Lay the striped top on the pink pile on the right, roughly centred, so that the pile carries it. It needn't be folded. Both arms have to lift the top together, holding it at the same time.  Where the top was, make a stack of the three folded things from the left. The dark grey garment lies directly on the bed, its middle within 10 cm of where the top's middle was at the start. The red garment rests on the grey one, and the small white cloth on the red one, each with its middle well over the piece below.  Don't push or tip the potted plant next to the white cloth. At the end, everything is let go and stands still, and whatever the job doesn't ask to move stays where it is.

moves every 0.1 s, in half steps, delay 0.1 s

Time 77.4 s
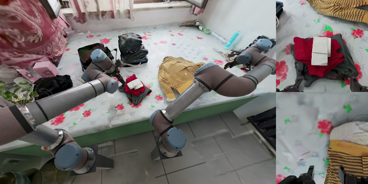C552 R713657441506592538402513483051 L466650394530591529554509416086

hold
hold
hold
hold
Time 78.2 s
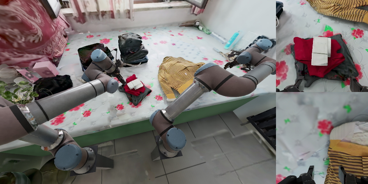C552 R713657441506592538402513483051 L466650394530591529554509416086

done
